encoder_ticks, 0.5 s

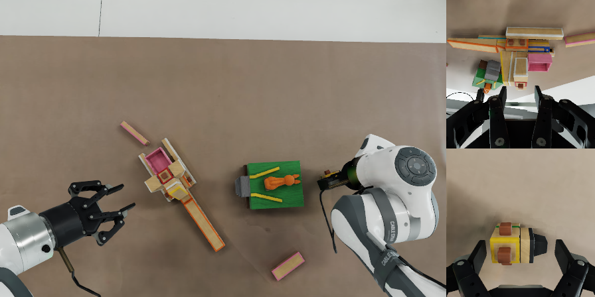R joints 11 2 -4 -136 -1 139 -12, 493 -344 36, 0 0 -100, 34 -94 0, 84. L joints -17 -32 -3 -155 -62 144 -96, 438 207 210, 37 -61 -70, 83 56 -5, 47. Camera 452 1 864, 15 -2 -99, 0 -100 2
2170,2074,1998,496,2040,3628,1914,84,1859,1682,2012,289,1340,3682,960,47

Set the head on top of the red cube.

2171,2085,1998,486,2045,3649,1910,84,1859,1682,2012,289,1340,3683,960,48
